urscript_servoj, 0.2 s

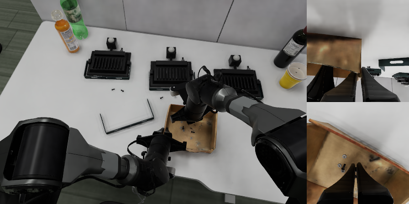R joints 37 117 -71 -3 50 8, 304 -96 35, 2 0 -100, 48 -88 1, 2. L joints -76 118 -57 78 48 38, 240 -20 50, 73 -4 -68, -2 100 -8, 6. Camera 13 -28 705, 45 9 -89, 19 -98 0
servoj([0.6458, 2.0502, -1.2444, -0.0586, 0.8717, 0.1404]) # right
rq_move(250) # right
servoj([-1.3269, 2.0630, -0.9911, 1.3570, 0.8384, 0.6640]) # left
rq_move(239) # left

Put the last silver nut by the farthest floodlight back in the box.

servoj([0.6365, 2.0871, -1.2264, -0.0571, 0.8234, 0.1408]) # right
rq_move(255) # right
rq_move(247) # left
